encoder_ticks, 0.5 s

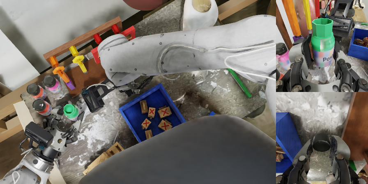R joints -1 -80 -31 -70 -19 -27 53, 414 -44 33, 0 1 -100, 99 12 0, 35. L joints 35 -50 27 -71 29 2 66, 385 110 101, 58 -81 8, -81 -58 0, 41. Camera 181 7 1022, 19 -8 -98, -38 -92 0
2036,1136,1699,1250,1836,1741,2653,35,2449,1480,2359,1240,2373,2071,2800,41

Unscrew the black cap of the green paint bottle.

2015,1127,1691,1274,1821,1738,2636,0,2449,1480,2359,1240,2373,2071,2800,0
